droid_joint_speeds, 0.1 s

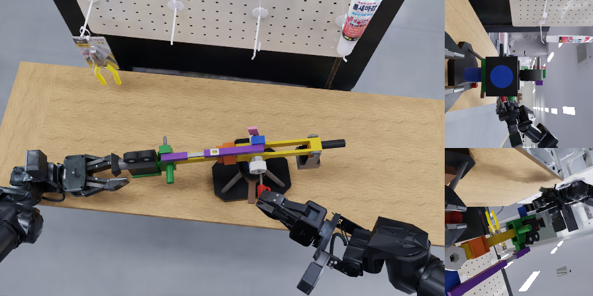R joints -46 -62 87 -102 27 -22 -26, 380 -71 252, 41 91 -3, 30 -10 95, 15. L joints -29 50 -64 -58 73 -44 -76, 415 243 231, 18 -98 5, -98 -18 -1, 33. Camera 136 -7 1164, 36 4 -93, 11 -99 0

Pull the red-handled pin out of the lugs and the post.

[0.06, -0.13, 0.00, -0.26, -0.71, 0.14, 0.36, 1.00, 0.00, 0.00, 0.00, 0.00, 0.00, 0.00, 0.00, 0.69]
